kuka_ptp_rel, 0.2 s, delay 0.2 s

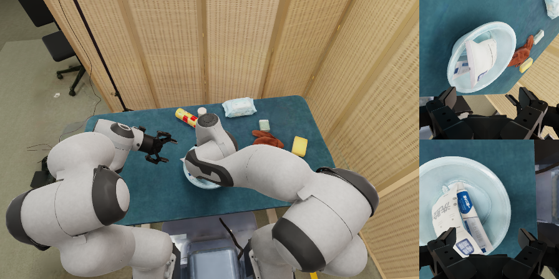R joints 10 -16 26 -149 10 135 78, 340 -4 202, 0 0 -100, -100 7 0, 85. L joints -9 -11 19 -149 -53 117 -39, 407 165 227, 3 -76 -65, 62 -49 61, 85. Camera -134 0 1126, 55 -1 -83, -4 -100 -1

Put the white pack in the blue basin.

L: PTP_REL {A1 -0.21, A2 0.00, A3 0.14, A4 0.07, A5 -0.02, A6 0.03, A7 -0.08}
L: GRIP(85.0)
